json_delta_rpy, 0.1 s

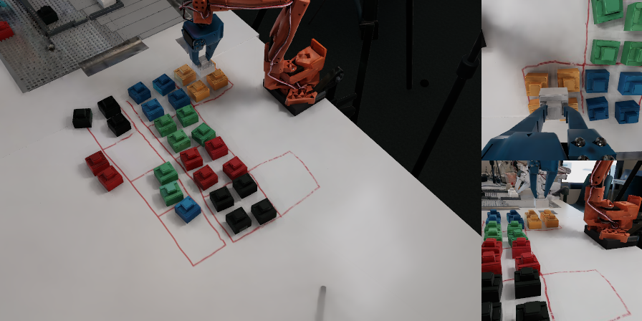R 128 -111 86, 0 -3 -100, 100 -8 0, 15. Camera 533 525 838, -36 -45 -82, -79 61 1

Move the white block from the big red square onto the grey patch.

{"arm": {"position": {"x": -4.6, "y": -13.7, "z": 0.3}, "rotation": {"roll": -0.2, "pitch": -0.1, "yaw": 0.5}, "grip": 0.00}}
